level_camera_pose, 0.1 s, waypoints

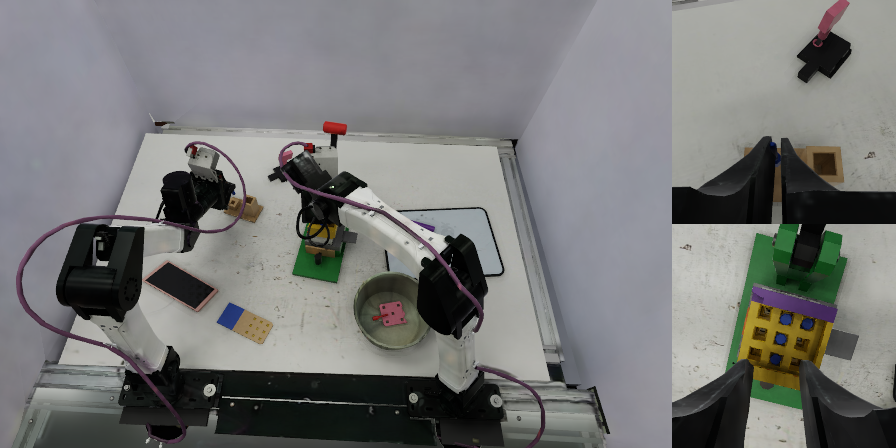R -25 775 523, -4 77 64, 100 0 5, 30. L -267 822 642, 34 27 90, 94 -6 -34, 4. Camera 935, 1 84 54, 100 -1 0
R494694381496577564600500505030 L433705410534527590594494466004

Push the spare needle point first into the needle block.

R494686379476573564596526506031 L442694404536522591591472471000
